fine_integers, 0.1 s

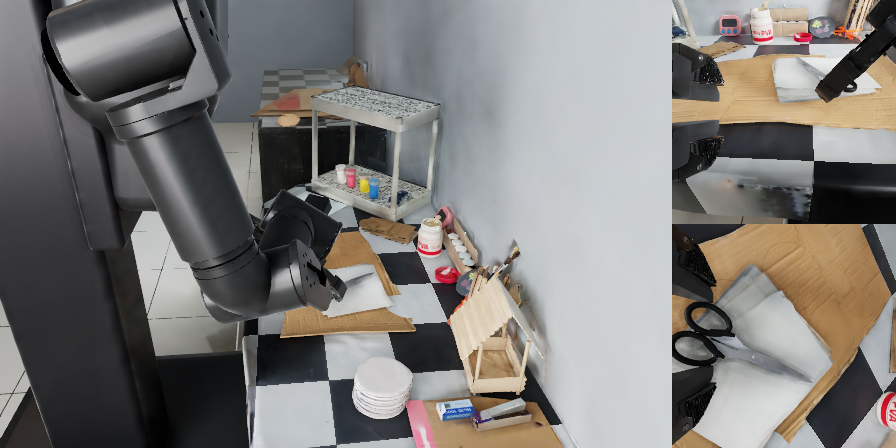R 203 202 18, 32 45 -83, 81 -58 0, 62. L 72 345 67, 79 -1 -62, -62 0 -79, 19. Camera 139 -767 700, 9 88 -47, 99 -10 -1
20350,20200,1820,-24729,-12738,-7453,6191,7230,34462,6680,-16751,16903,-8272,1909

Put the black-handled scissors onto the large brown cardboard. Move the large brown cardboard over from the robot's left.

20313,20227,1830,-24725,-12718,-7419,5096,7233,34461,6684,-16728,16897,-8284,2026
